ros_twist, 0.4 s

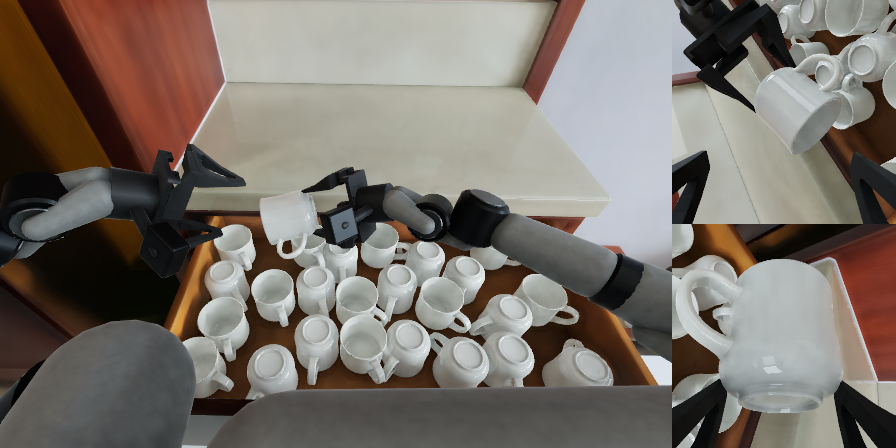R 464 84 239, 29 86 -41, 49 23 84, 69. L 399 202 308, 40 -74 -54, -23 49 -84, 87. Base. Camera 64 57 620, 70 -2 -72, -1 -100 1

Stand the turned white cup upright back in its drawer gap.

right_twist: {linear: {x: -0.010, y: -0.043, z: 0.019}, angular: {x: 0.59, y: 0.39, z: -0.03}}
right_gripper: {position: 0.028}
left_twist: {linear: {x: -0.015, y: -0.097, z: 0.024}, angular: {x: 0.08, y: -0.11, z: -0.29}}
left_gripper: {position: 0.088}
cmd_vel: {linear: {x: 0.000, y: 0.000}, angular: {z: 0.000}}
